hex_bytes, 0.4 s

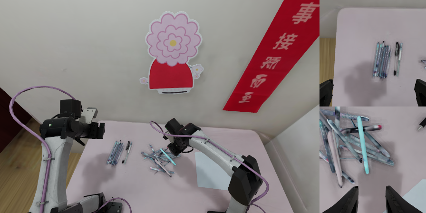R 108 751 326, -9 99 13, 78 -1 63, 29. L -295 585 343, 1 88 48, 100 1 -4, 90. Camera 896, 2 76 65, 100 -3 0

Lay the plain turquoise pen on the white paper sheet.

86F78E8628207DA789BB3800800800800800800000
